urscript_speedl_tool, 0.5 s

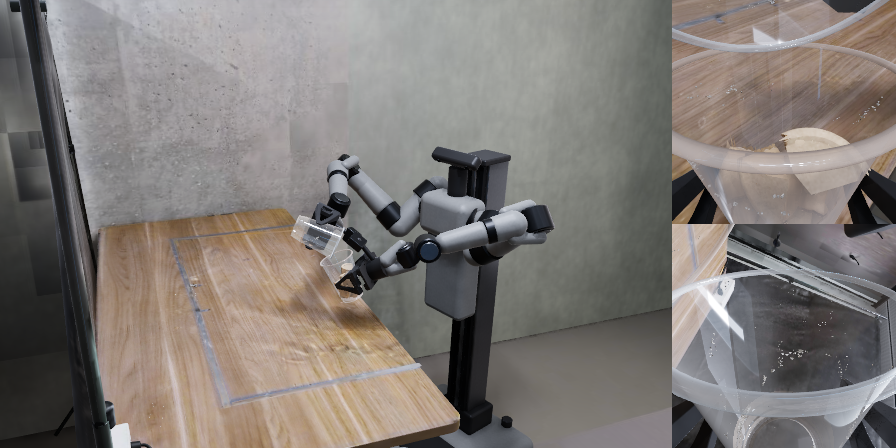R -57 587 1526, -26 2 -96, 37 -92 -12, 75. L 25 712 1520, -78 47 42, 41 -12 90, 76. Base. Camera 827, 0 34 94, 100 0 0

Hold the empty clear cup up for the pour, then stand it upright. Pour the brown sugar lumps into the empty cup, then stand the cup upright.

speedl(in_tool([-0.005, -0.017, 0.000, 0.03, -0.01, 0.02]), a=5) # right
rq_move(49) # right
speedl(in_tool([-0.002, 0.001, 0.001, -0.01, 0.00, -0.01]), a=5) # left
rq_move(47) # left
set_base([0.000, 0.000, 0.000])
